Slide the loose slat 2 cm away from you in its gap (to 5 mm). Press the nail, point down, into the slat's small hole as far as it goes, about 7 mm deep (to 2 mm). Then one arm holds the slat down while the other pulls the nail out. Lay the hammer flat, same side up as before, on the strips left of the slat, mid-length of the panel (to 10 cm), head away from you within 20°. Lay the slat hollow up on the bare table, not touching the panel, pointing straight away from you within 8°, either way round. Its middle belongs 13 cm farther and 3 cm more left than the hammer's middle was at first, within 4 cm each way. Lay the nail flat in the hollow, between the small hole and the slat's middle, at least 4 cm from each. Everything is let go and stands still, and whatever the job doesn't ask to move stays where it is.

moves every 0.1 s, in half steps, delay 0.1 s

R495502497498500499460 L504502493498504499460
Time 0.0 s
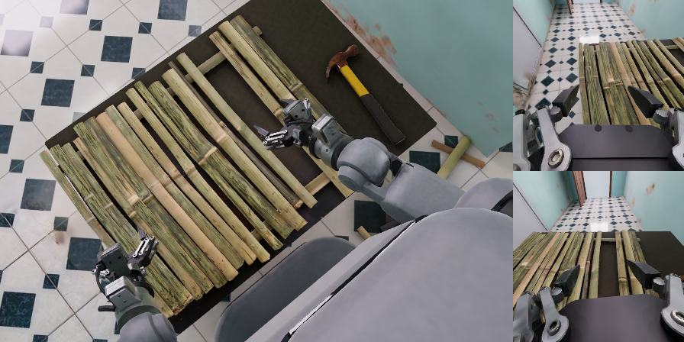C576 R502744347440554559569498572089e620690251 L420750279462561570587497550088e497693149

R492504493498500499460 L507504488497508501460
R481506485497502498460 L514508471495514502460
R473512478494502494476 L521512462491520500460e448462441
R459514470491502495487e473520515 L527516448489528499463e433448428
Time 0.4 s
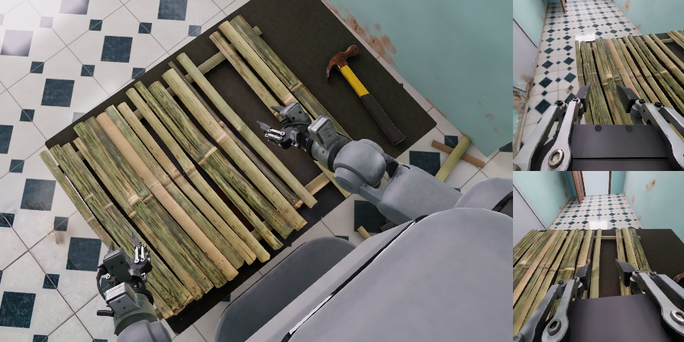C576 R501746345442557558570498571045e618691251 L422751275468563571590498543043e493690144

R454514467491502495495e470522520 L534518443488534500475
R446520458489502491500 L535522437486532501489
R441524453487504490500 L533520436487532499500
R455510470493502496500e471518523 L520510461493520501500
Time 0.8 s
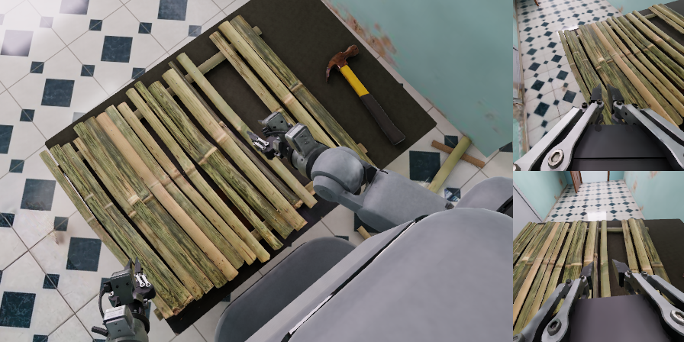C576 R493750338448565556572498570037e611696254 L429755264484569570598501521012e481679132

R458512469493502496500e485512556 L518514460491520500500
R455522466490502490500 L531520449489528499500
R458514469492498493500 L513516459490518501500
R459512475497498494500 L517516457490520501500e461460480
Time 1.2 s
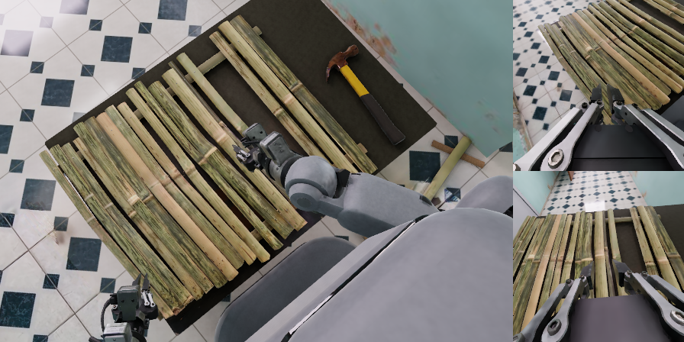C576 R486754332453571552574501567037e606699261 L434757256496573568600501505012e473671126

R456526464490502490500e459512573 L530518446488530500500e448446478
R459516470492498493500e470506570 L521516459491520500500
R459508479497498494500 L519516458491518500500
R455522466491502491500 L529518448489528499500
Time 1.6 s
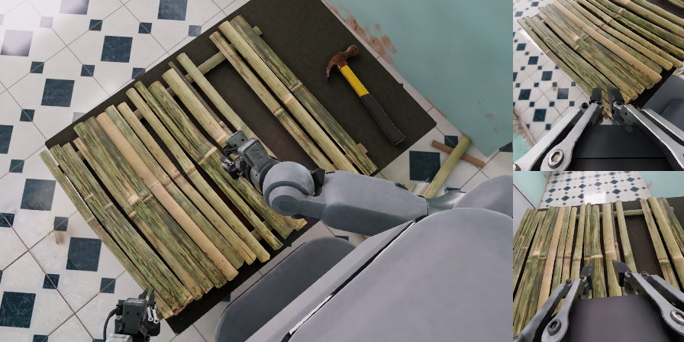C576 R478757326457576549575500566037e598701274 L438760246506577563599502488012e465662123

R458514468491502495500 L516516459491520500500
R462514474494502494500e453508531 L517516457490520501500
R458526468491502491500e441510524 L530518446488530500500
R447528464492500493500 L530526441487530499500
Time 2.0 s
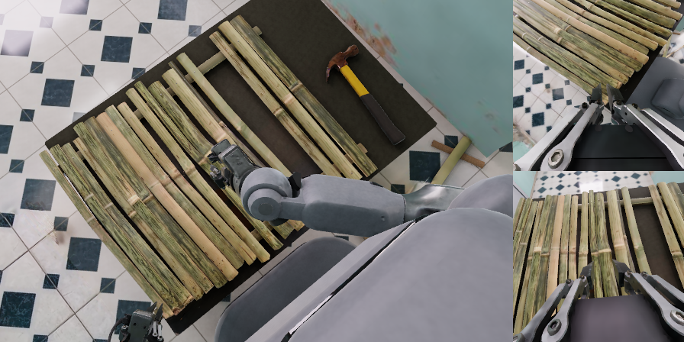C576 R471761320463581545577500564037e589704278 L443763237517581555595501470012e458656121

R452530466492502493500 L528532445488526500500
R465536473494502494500e452502524 L525540459491520500500
R468536480495500497500e463496541 L519546470494514499500
R481532496 L510548487497508498500
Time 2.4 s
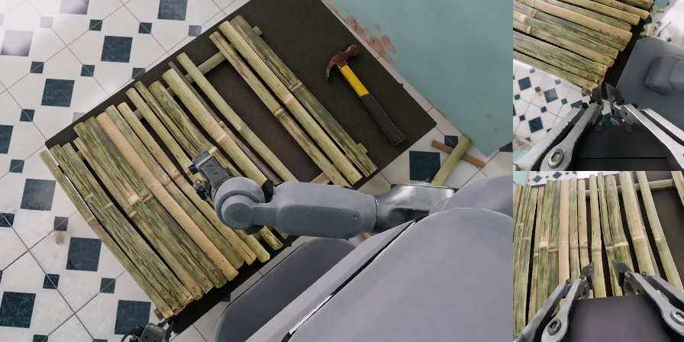C576 R463768313466585540578501563037e578705280 L448769228525585546589498454012e452652122

R489526499 L505544496
R491520495e488492537 L502536501
R491512495e490488547 L503522499
R497508505 L501520498
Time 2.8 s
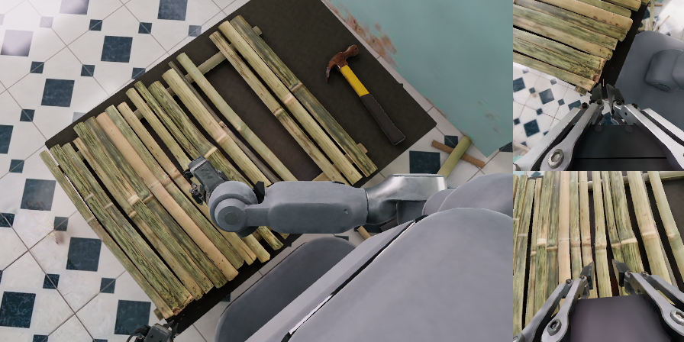C576 R460772312467586540578501563037e575704285 L449777226527585544588497452012e452657124

R498508503 L502520501
R498510499e490488538 L502518501
R496508500e489484549 L499516502
R498506508 L499516502
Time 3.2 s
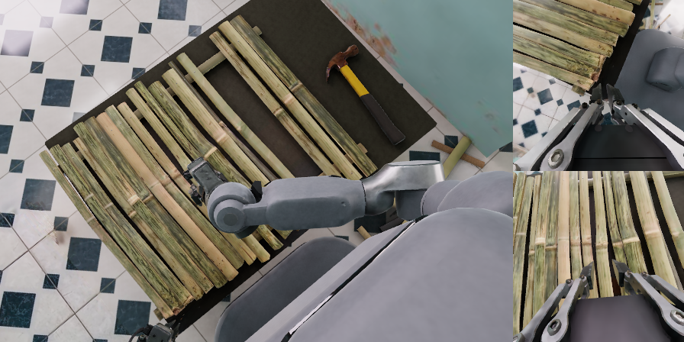C576 R460774311467586539578501563037e575703290 L450780226527585544588497452012e453659125

R498506503 L500516500
R498508499 L502516501
R497506498e490488531 L500510500
R497502498e490488531
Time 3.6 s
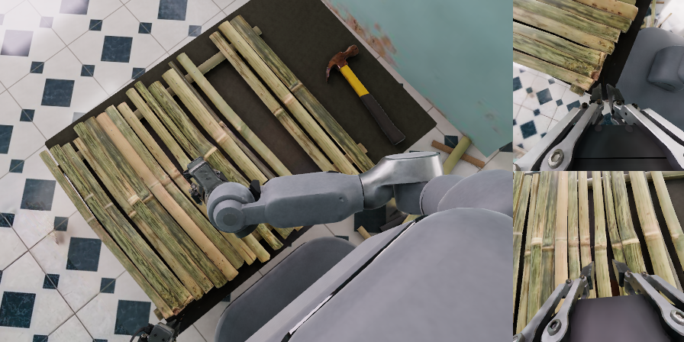C576 R460775312467585540577500563037e574701294 L450783226527586544588497452012e453661126

R501498507
hold
hold
hold
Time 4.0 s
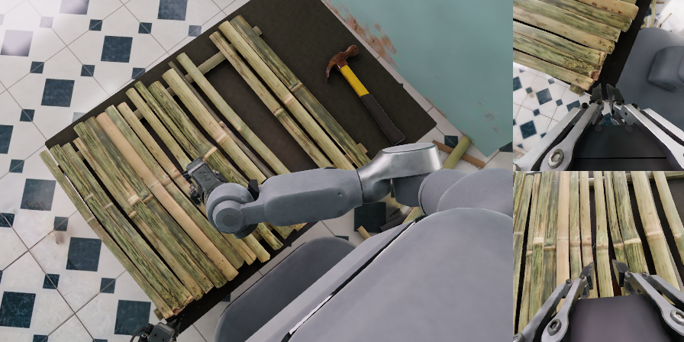C576 R459775312467585540577500564037e573700298 L450783226527585544588497452012e453661126

R501502503 L502504501
R501504503 L502506501
R500506504501502498500 L502512501500498500500
R498510503e487494516 L502516501
R496510503500504500500e486492517 L503516499502498501500
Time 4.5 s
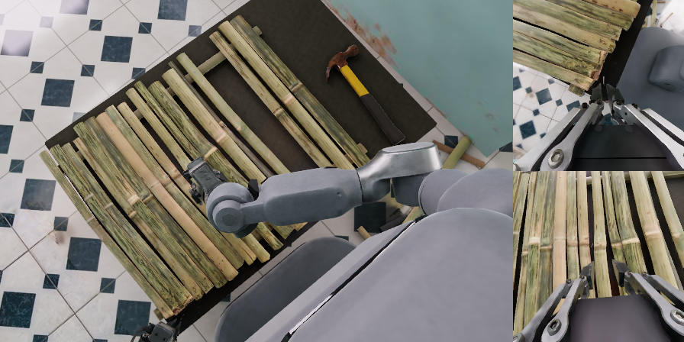C576 R459777313468586541578499563037e572700298 L450785227527585544588497453012e454662126

R497510505 L500512500
R501512503 L501512498
R498514499 L502510501
R498514499 L500508500
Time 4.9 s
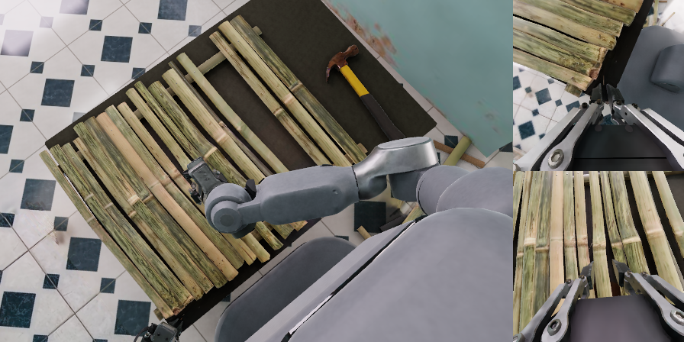C576 R459779314469585542579499562037e571699300 L450787227526585545588498453012e455664127

R497514496 L498508499
R496512495 L498506499
R497510494e491496509 L499506497
R497508494e491496511 L500506496
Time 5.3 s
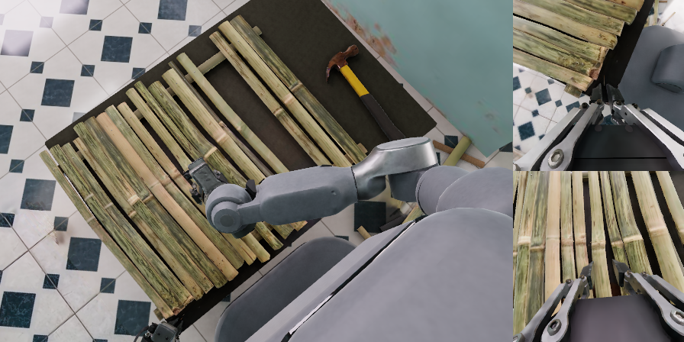C576 R459781314469585542579499562037e571699300 L450788227526585546588498453012e455665127

R498506499 L500504496
L500504496
L500504496
L500504496
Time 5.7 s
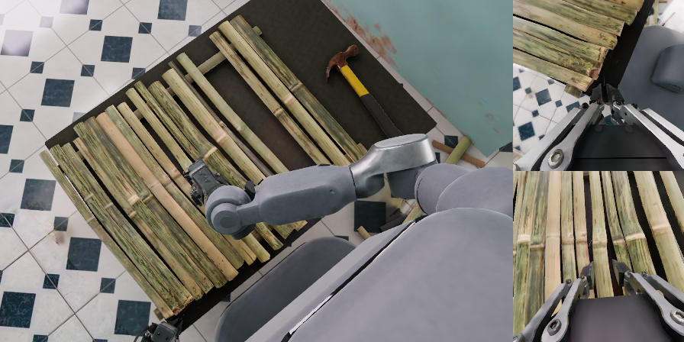C576 R459782313469585541579499562037e570698301 L450788227526585546588498453012e455665127

L500504496
L500504496
L500504496
L500504496
L500504496
L500504496
L500504496
L500504496
L500504496
L500504496
L500506496
L500508496
L500508496
L498508495
L499508493
L499508493
L499508493
L499508493
L499508493
L499508493
L499508493
L499508493
L499508493
L499508493
L499508493
R500500500500500500463 L499508493497498501489
R500500500500500500463 L499508493497498501489
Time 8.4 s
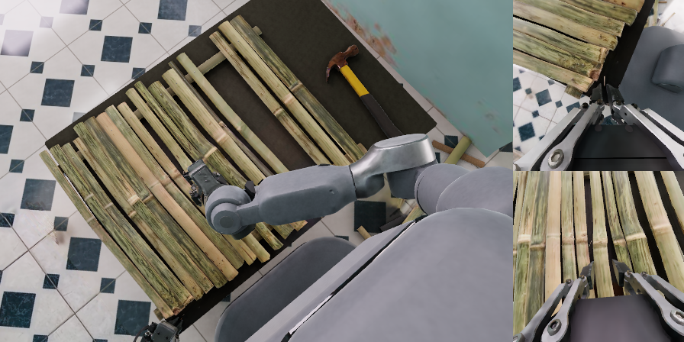C576 R459782313469585541579499562032e570698301 L450788228527585546588498453009e455665128

R500500500500500500473 L498506492497498501494
R500500500500500500473 L497506494
R500500500500500500473 L497506494
L497504494
L497504494
L497504494
L497504494
L497504494
R499500502 L497504494
R498500503 L497504494
R494500506 L497502494
R491500509 L497502494
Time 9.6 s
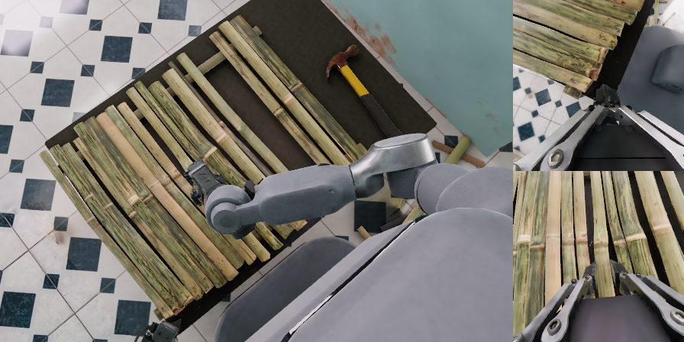C576 R459782313468585541579499562028e570698301 L451789227526585546588498453002e455665128

R490500510 L498496492
R487500511 L498492492
R488500509 L500486491
R489500508 L501484494
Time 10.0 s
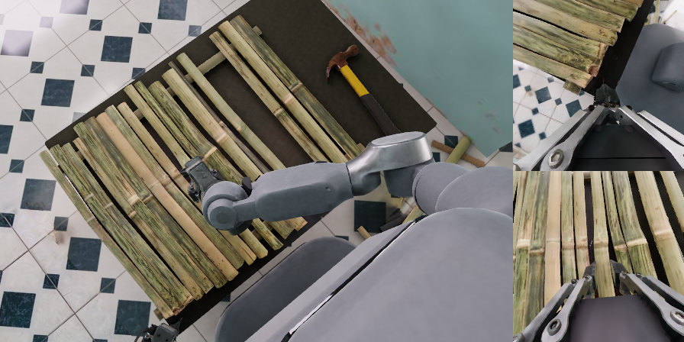C576 R457782316468585542579499562028e568698302 L450788226526586545589498454002e455664127

R493500505 L502486497
R494500503e489494512 L503486499
R495500502e490494513 L503484499
R496498503 L501484498
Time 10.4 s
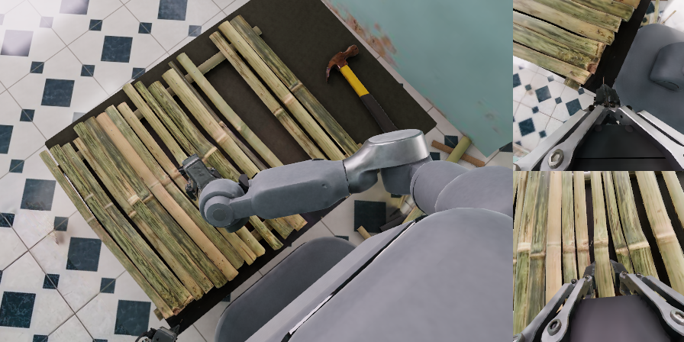C576 R456782316468586541579499562028e567697303 L450786224525586544589498454002e455662126

L503484499
L502486501
L503490504
L503492506
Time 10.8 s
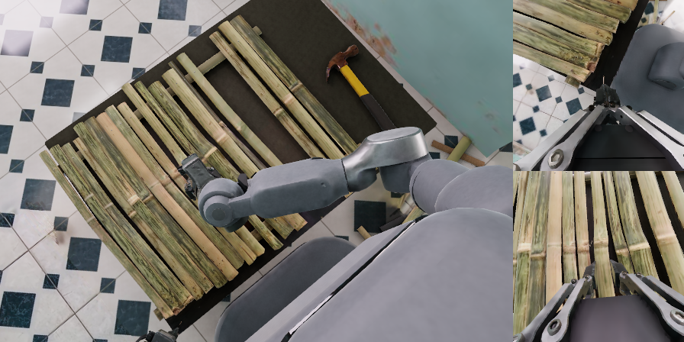C576 R455782317468585541579499562028e566697304 L450785222525586544589498454002e454660125

L503494506
L503494506
L501496503
hold
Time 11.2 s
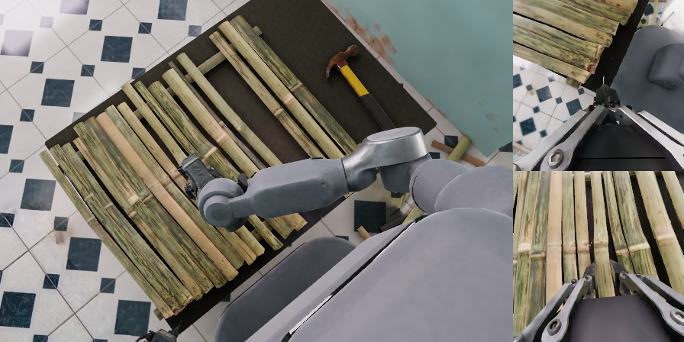C576 R455782317468585541579499562028e566697304 L450784223526586545589498454002e454659124

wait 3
R500500500500500500514 L502496501503508504499
R500500500500500500508 L502492501507518508499
R500500500500500500506 L501486498509526512499
L504482497511532513499
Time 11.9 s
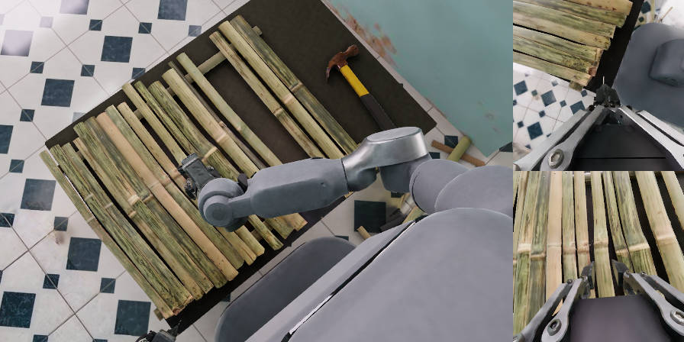C576 R455782317468585541579499562035e566697304 L449783224526585546584503446002e453657124

R500494500 L504476497513534514499
R500488500 L504472497513532514499
R498474499 L506472501515532515499
R499462502 L509474509515532515499
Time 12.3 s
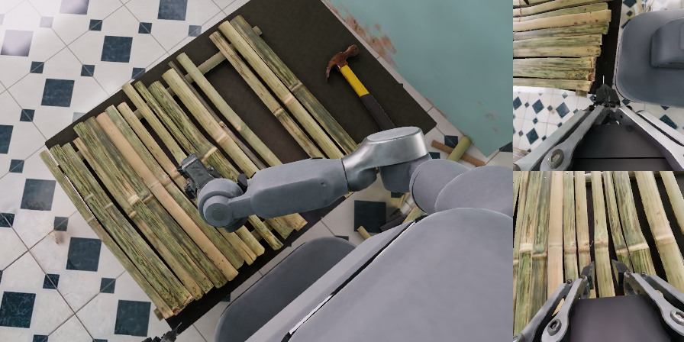C576 R455781316469586541579499562035e566697305 L449777224528583548568518429002e448652124

R501458498499494502500 L516482513515532515499
R503460495499486502500e521482532 L517486519514532517499
R511472492501476503500e531474543 L524494523515532515499
R512482486501468503500 L524494532516532516499
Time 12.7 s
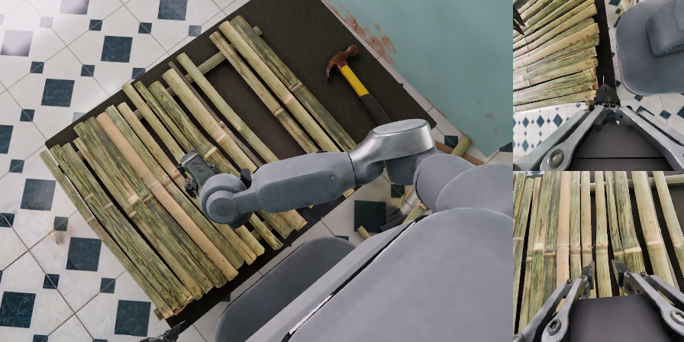C576 R456773315466586538574500567035e570694308 L452774227530581550547533418002e445649124

R522494480501464503500 L522498531516530516499
R521496479500462504500 L525496532516530516499
R523500479501462503500e536450554 L524496532516530516499
R522498480501462503500e527446559 L525496532516530516499
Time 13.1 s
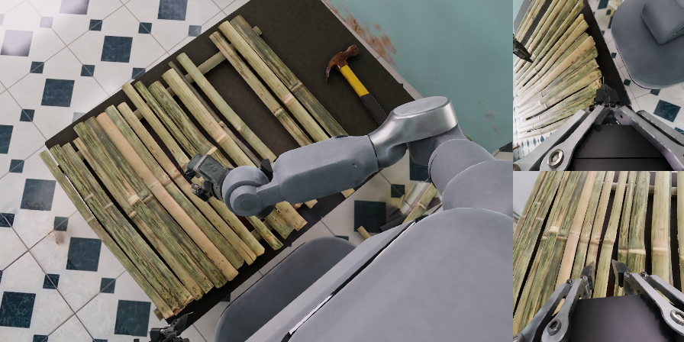C576 R460772311454585528554502584035e578688317 L456774233532579552522547414002e445653126

R521496482501460503500 L524498532518530517499
R525500484502462501500 L525496532518530517499
R524500481502462501500 L525498530516528516499
R523500479501462503500e511444545 L525496532518528517499e481510517
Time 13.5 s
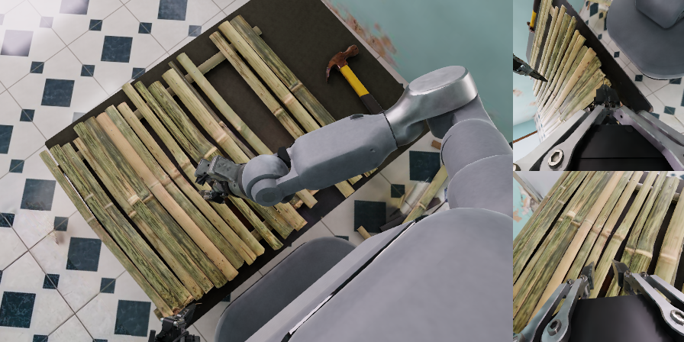C576 R463772307446583514529503596035e583678326 L460773239534577554496558419002e445656128

R524500481501462503500e507442545 L525496532518530517499e476508519
R524500486501460503500 L523498529518530517499
R523498483501462503500 L525498530518528517499
R524500486501464503500 L523500529517528519499
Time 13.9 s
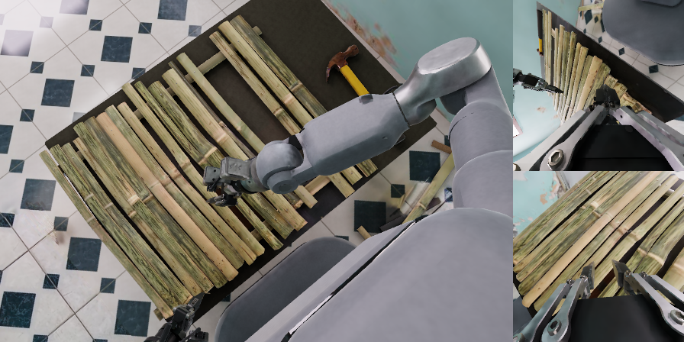C576 R468771302442582497500503600035e585668334 L465772246536574557472567431002e442659131

R525502484501462503500 L525498530520528518499e482512520
R525504489502462501500 L524496532520528518499e478510522
R523504488502464501500 L522502526517528519499
R521502487501464503500 L520500530519528520499
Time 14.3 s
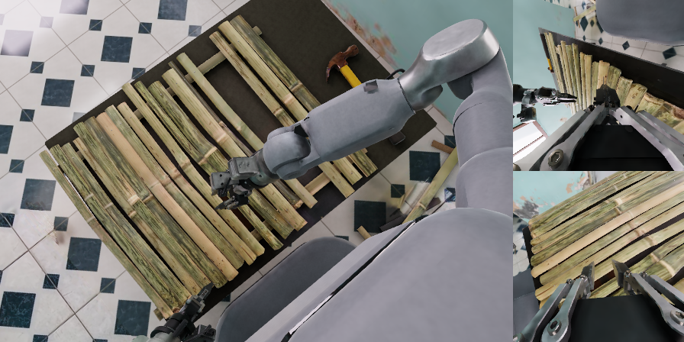C576 R472771298444580481472503596035e585662338 L470771252538571559449570449002e440661134

R524502486499462502500 L519498531519526520499
R523502488501462503500 L519498531520526518499
R520502488501464503500 L521498532522526519499
R521502482501462503500 L520500530521526521499
